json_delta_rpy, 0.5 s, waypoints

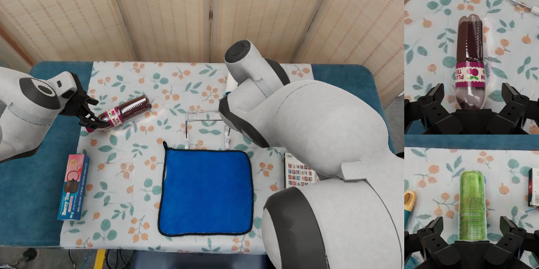R 643 -245 91, 3 -47 -88, -100 -5 -1, 85. L 616 339 97, 22 -42 -88, -87 -50 2, 85. Camera 215 -20 853, 39 1 -92, 1 -100 -1

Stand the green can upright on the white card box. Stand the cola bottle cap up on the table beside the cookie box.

{"right": {"position": {"x": 2.3, "y": -33.4, "z": -63.8}, "rotation": {"roll": -0.3, "pitch": 0.4, "yaw": 0.0}}, "left": {"position": {"x": 23.1, "y": -27.2, "z": -65.8}, "rotation": {"roll": 0.6, "pitch": -1.3, "yaw": 0.4}}}
